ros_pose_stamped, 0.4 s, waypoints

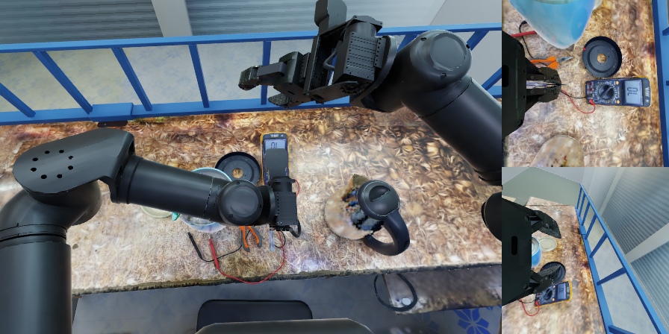R 562 13 333, 42 55 -72, 6 -81 -58, 72. L 379 -37 62, 26 1 -97, 3 -100 0, 3. Camera 160 19 747, 47 0 -88, 1 -100 0
right_pose: {position: {x: 0.5622, y: 0.0131, z: 0.3330}, orientation: {x: -0.927, y: 0.036, z: -0.212, w: 0.306}}
right_gripper: {position: 0.0716}
left_pose: {position: {x: 0.3787, y: -0.0372, z: 0.0624}, orientation: {x: -0.992, y: -0.014, z: -0.129, w: 0.001}}
left_gripper: {position: 0.0033}

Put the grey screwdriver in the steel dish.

right_pose: {position: {x: 0.5622, y: 0.0133, z: 0.3330}, orientation: {x: -0.927, y: 0.036, z: -0.212, w: 0.306}}
right_gripper: {position: 0.0720}
left_pose: {position: {x: 0.4416, y: -0.0280, z: 0.0843}, orientation: {x: -0.982, y: -0.079, z: -0.164, w: -0.046}}
left_gripper: {position: 0.0000}
